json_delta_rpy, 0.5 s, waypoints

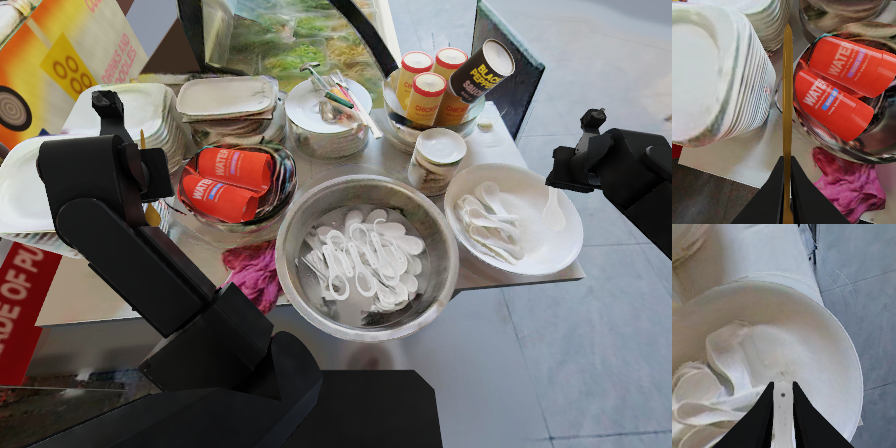R 600 -415 152, 39 -9 -91, -23 -97 -1, 14. L 507 324 267, 50 29 -82, 29 -94 -16, 4. Base. Camera 220 28 638, 50 0 -87, 0 -100 -1

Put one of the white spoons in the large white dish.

{"right": {"position": {"x": 3.6, "y": -3.8, "z": -15.4}, "rotation": {"roll": -0.4, "pitch": -1.5, "yaw": 0.7}, "grip": 0.00}, "left": {"position": {"x": 15.4, "y": 5.3, "z": 2.4}, "rotation": {"roll": 0.2, "pitch": -8.0, "yaw": -3.8}, "grip": 0.00}, "base": {"forward": -0.2, "left": 0.2, "turn_left": 0.0}}
